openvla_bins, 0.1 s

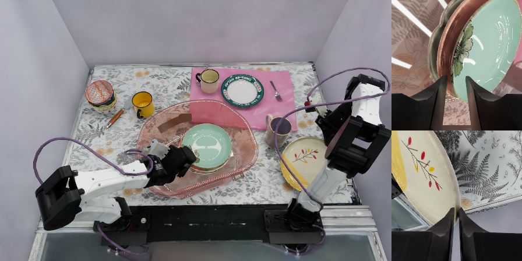R 480 40 932, -28 57 77, 57 -55 62, 4. L -27 113 948, 16 -20 97, 51 -82 -26, 26. Camera 958, -2 -51 -86

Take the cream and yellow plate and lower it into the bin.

125 123 121 138 129 139 0 120 126 116 127 129 131 90
